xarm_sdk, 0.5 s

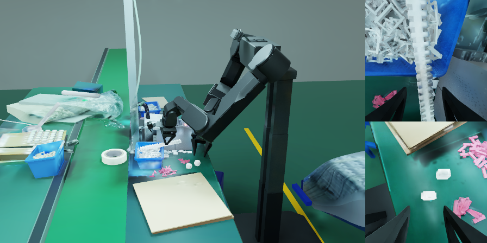R 250 -12 49, 25 60 -76, 92 -38 0, 48. L 406 -105 92, 14 -26 -96, 12 -95 27, 50. Camera 527 1781 877, -10 -93 -34, -99 11 0
right.set_servo_cartesian([249.9, -11.8, 49.3, 179.7, -40.4, 67.6])
right.set_gripper_position(408)
left.set_servo_cartesian([406.1, -105.0, 91.9, 164.0, -5.8, 8.7])
left.set_gripper_position(426)

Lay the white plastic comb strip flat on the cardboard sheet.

right.set_servo_cartesian([249.8, -15.8, 53.3, 180.0, -40.3, 66.6])
right.set_gripper_position(415)
left.set_servo_cartesian([404.2, -108.3, 71.9, 165.7, -5.3, 7.8])
left.set_gripper_position(428)
